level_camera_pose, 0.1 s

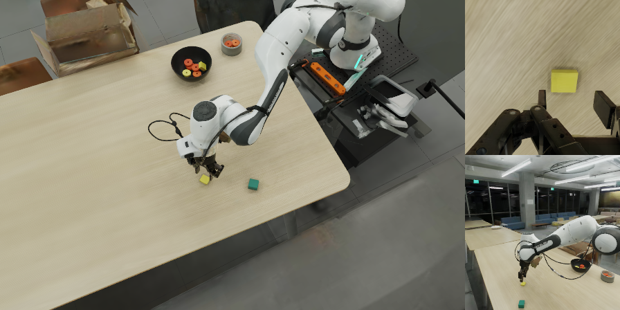R -95 1249 557, -6 99 -13, 88 -1 -47, 51. Camera 1303, 0 89 45, 100 0 0
R476812389494599487588499453051

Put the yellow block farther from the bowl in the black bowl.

R476812390494599488588500452050
